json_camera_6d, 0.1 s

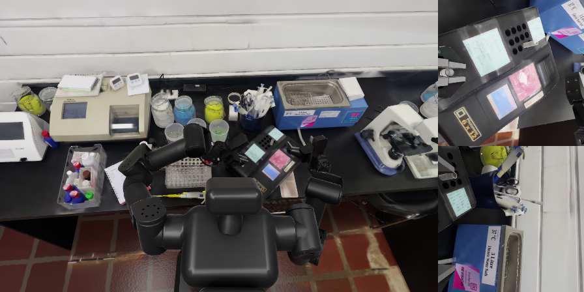R 356 -33 1141, -26 -64 72, 96 -22 15, 107. L 114 65 1153, 67 23 71, 25 83 -50, 12. Camera 1131, 2 -53 -85
{"right": {"position": [0.356, -0.033, 1.141], "rotation": [-0.064, -0.732, -0.678, 0.964, -0.220, 0.147], "gripper": 0.107}, "left": {"position": [0.114, 0.065, 1.153], "rotation": [0.703, -0.514, -0.492, 0.252, 0.826, -0.504], "gripper": 0.012}}

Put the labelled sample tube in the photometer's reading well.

{"right": {"position": [0.356, -0.033, 1.141], "rotation": [-0.064, -0.732, -0.678, 0.964, -0.220, 0.147], "gripper": 0.107}, "left": {"position": [0.115, 0.063, 1.146], "rotation": [0.703, -0.515, -0.490, 0.251, 0.825, -0.506], "gripper": 0.026}}
